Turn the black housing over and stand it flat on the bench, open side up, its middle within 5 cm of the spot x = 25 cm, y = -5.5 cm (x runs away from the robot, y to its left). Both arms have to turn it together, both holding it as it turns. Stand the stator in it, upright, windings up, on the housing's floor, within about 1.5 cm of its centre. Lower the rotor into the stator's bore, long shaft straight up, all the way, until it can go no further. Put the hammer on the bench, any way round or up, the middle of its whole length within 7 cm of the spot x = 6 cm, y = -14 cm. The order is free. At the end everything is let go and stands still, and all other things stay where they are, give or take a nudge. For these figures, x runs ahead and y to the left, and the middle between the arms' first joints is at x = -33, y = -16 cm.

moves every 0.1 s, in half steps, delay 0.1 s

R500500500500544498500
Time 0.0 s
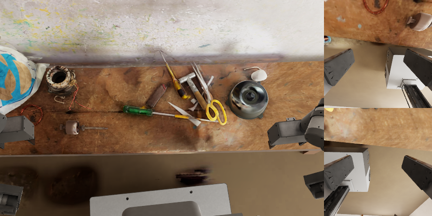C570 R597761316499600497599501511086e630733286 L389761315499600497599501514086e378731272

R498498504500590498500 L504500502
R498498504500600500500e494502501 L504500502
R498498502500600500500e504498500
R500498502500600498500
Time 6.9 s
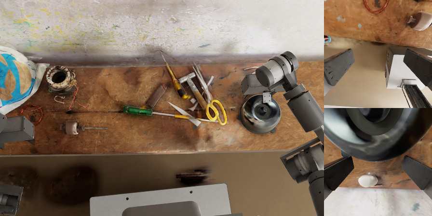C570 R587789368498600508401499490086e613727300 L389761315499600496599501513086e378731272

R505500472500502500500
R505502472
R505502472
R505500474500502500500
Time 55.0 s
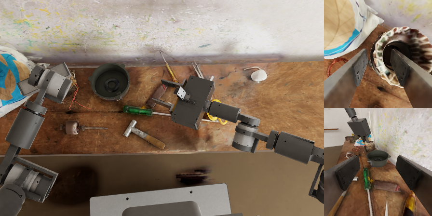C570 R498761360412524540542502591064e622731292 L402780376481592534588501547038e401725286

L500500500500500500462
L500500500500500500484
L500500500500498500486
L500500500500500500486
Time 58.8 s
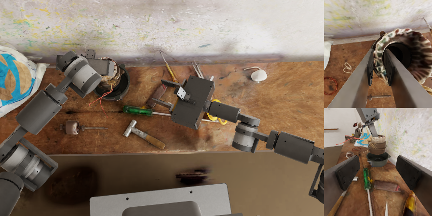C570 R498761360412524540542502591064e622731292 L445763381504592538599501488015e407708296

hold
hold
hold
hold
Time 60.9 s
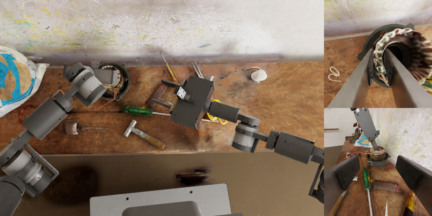C570 R498761360412524540542502591064e622731292 L446779381504592538599501488015e407713294

L500502500500500500526
L500502498500500500513
hold
hold
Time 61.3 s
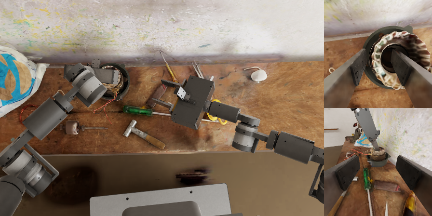C570 R498761360412524540542502591064e622731292 L447778381504592539599501488041e407713294

hold
L500490500
L500480500
L500476500
L500476500
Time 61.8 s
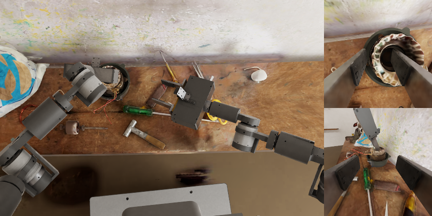C570 R498761360412524540542502591064e622731292 L447776381504592540599501488041e407712294

L500476500
L500476500
L500476498
L500478496
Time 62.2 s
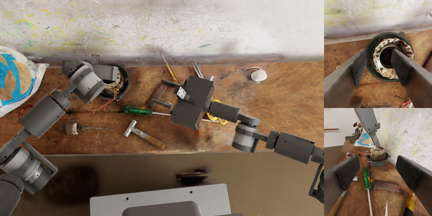C570 R498761360412524540542502591064e622731292 L447771381504592540599501488041e406710295

L499478492
L497480488
L497480488
L497480488
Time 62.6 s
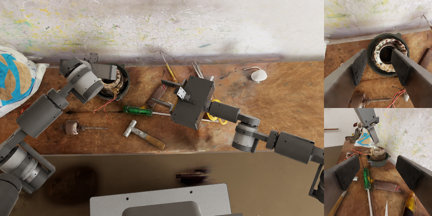C570 R498761360412524540542502591064e622731292 L447765379504592540599501488041e405710295

L497482488500500500495
L495482487500500500495
L495482485
L497482486
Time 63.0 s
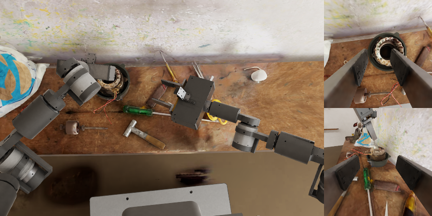C570 R498761360412524540542502591064e622731292 L446761377504592540599501488037e403710295

L499490494
hold
hold
hold
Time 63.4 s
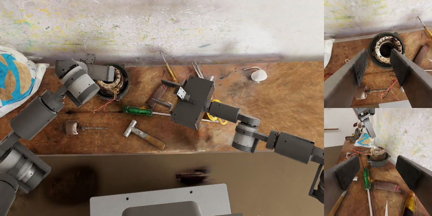C570 R498761360412524540542502591064e622731292 L446760376504592540599501487037e402710295

L500502496498502502500e502500500
L499508492497508506500e504500500
L498514484495514512500e504504498
L497522476492522515500e508504499
L497526470490528519500e508508497
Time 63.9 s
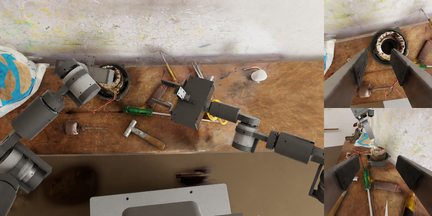C570 R498761360412524540542502591064e622731292 L445761374502593537598506480037e403710295

L494530461488534523500e510508497
L494532457486538523500e510510497
L493534453483542524500e513512495
L491534449481546526500e515512495
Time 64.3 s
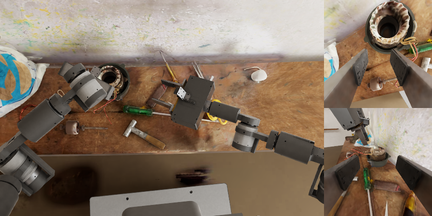C570 R498761360412524540542502591064e622731292 L443769364493596526583520449037e405712294

L489532449481548526500e517510496
L489528449479548526500e517510496
L490526447477550524500e519510496
L489522449476550522500e515510494
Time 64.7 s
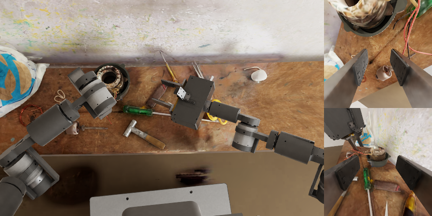C570 R498761360412524540542502591064e622731292 L441775352483597515553522418037e409715293

L487522448476548522500e517510496
L489516455478544518500e515510495
L488512459478540516500e515508495
L490510463480536514500e515506495
